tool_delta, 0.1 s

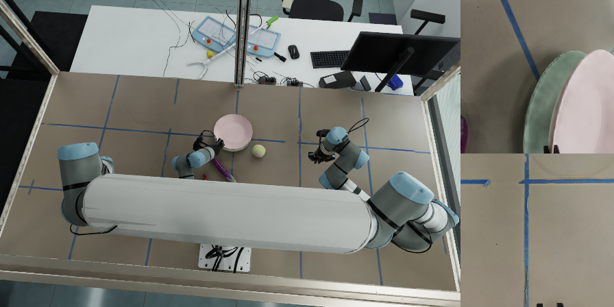R 464 1436 538, 0 100 0, 100 0 -8, 17. L -28 1577 688, 41 71 58, 40 -71 58, 5. Camera 1645, 1 93 37, 100 -1 0

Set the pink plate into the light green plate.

R500500500500500500501 L499500503500500500495
